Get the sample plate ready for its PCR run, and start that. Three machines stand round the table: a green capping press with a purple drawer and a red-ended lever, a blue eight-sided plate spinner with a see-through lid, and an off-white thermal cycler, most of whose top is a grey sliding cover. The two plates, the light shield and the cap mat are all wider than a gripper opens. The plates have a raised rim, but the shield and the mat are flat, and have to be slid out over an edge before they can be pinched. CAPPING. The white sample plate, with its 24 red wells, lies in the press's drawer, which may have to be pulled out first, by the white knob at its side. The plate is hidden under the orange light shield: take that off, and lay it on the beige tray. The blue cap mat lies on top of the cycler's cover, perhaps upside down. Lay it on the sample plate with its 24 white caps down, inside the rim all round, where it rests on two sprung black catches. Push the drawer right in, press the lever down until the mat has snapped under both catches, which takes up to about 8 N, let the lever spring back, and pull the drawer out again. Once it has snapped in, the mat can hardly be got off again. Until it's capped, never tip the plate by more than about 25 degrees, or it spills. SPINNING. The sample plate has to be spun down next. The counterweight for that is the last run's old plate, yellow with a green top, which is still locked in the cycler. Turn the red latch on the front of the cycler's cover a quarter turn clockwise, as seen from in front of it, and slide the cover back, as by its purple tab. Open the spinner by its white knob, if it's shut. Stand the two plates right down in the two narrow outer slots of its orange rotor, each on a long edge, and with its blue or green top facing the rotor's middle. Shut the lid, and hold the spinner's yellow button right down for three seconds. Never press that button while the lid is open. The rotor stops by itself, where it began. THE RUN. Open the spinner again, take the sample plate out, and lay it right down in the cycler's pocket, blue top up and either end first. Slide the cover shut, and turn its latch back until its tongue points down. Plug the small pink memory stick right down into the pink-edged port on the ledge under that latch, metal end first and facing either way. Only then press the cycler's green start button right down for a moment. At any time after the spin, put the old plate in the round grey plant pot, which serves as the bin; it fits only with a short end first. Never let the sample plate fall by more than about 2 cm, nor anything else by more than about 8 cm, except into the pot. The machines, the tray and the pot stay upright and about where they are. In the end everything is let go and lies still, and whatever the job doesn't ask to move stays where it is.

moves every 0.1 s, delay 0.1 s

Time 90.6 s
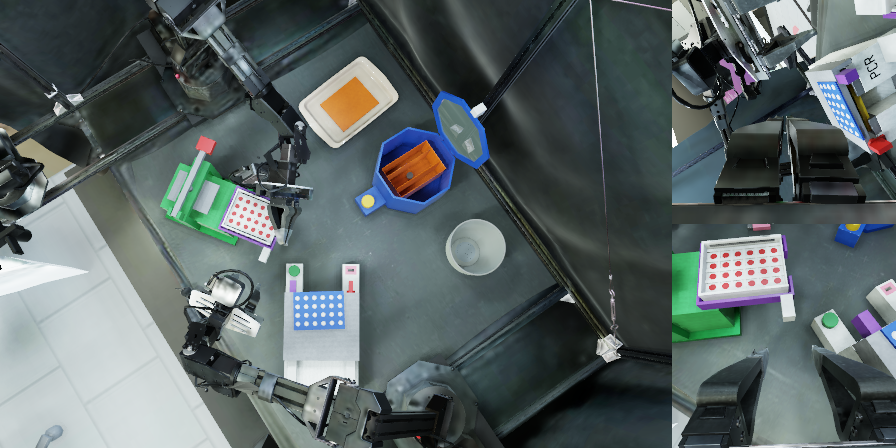C581 R459789267532567567589502455042 L478766283486523404451414486000

L480511532505507517500
L485509527504505514500
L484510529504505514500
L480512533505507517500
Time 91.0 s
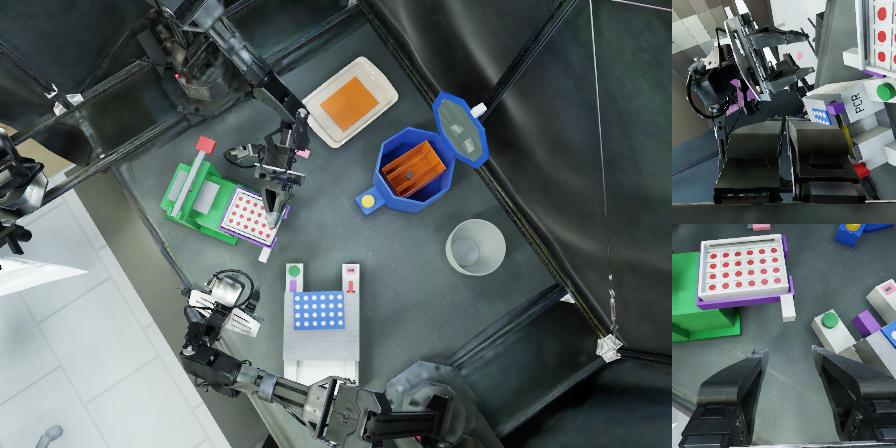C581 R459789267532567567589502455042 L472769292474525407463408486000

L483509528504506515500
L485511526504505514500
L484514525504505514500
L488514521504503512500
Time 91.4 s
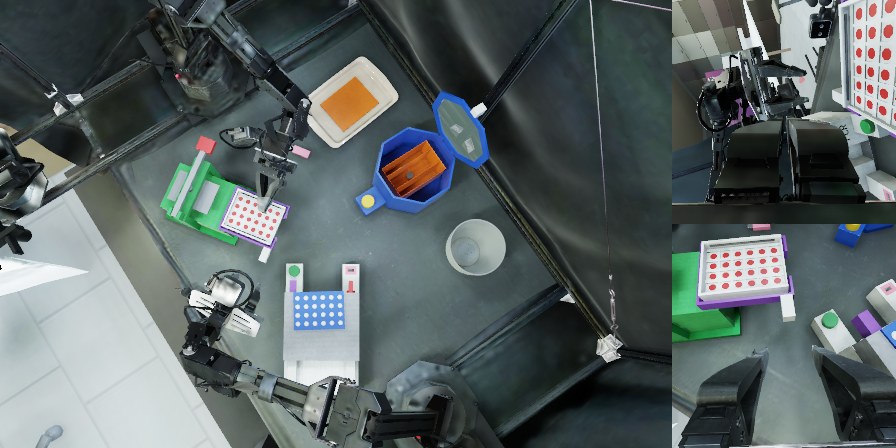C581 R459789267532567567589502455042 L466771300462524411474404485000

L492518515504501510500
L493520511503500509500
L494520510503500508500
L496519508502500506500
